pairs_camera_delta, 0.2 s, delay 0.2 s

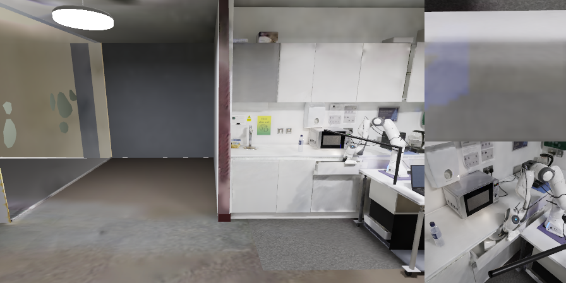R 1646 330 2994, -1 80 60, -100 0 -2, 0. Camera 789, 0 -98 -21

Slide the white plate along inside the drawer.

position x=+15 y=+1 z=-4 rotation rx=-0.9 ry=+0.1 rz=-0.1
